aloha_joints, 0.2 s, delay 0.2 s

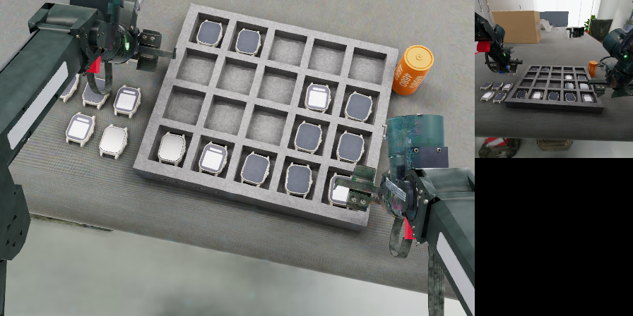R joints 12 118 81 -32 5 15, 442 -164 50, 30 -1 -95, 3 100 0, 51. L joints -2 143 120 -36 0 2, 596 267 57, 47 -1 -88, 0 100 -1, 38. Camera 178 1 803, 34 8 -94, 22 -97 0
[-0.032, 2.503, 2.090, -0.637, 0.000, 0.031, 0.44, 0.214, 2.067, 1.408, -0.561, 0.081, 0.258, 0.59]

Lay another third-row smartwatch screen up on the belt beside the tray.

[-0.029, 2.548, 2.027, -0.520, 0.018, 0.046, 0.32, 0.213, 2.080, 1.407, -0.544, 0.083, 0.251, 0.59]
